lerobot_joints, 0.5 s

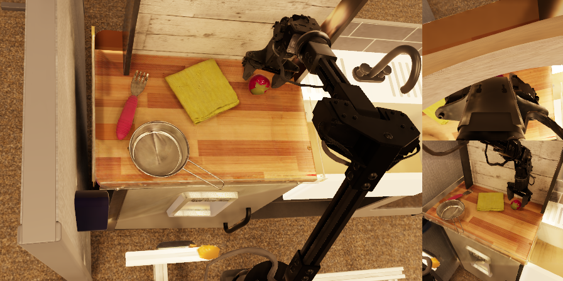R joints -8 30 2 2 57 7, 382 -59 39, 3 0 -100, -25 -97 -1, 47. Camera -2 256 704, 35 -28 -90, -9 -96 26
{"j1.pos": -7.8, "j2.pos": 29.6, "j3.pos": 2.0, "j4.pos": 1.7, "j5.pos": 57.1, "j6.pos": 6.5, "grip.pos": 99}

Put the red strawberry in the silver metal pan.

{"j1.pos": -7.7, "j2.pos": 31.9, "j3.pos": 3.6, "j4.pos": 1.5, "j5.pos": 53.7, "j6.pos": 6.5, "grip.pos": 88}
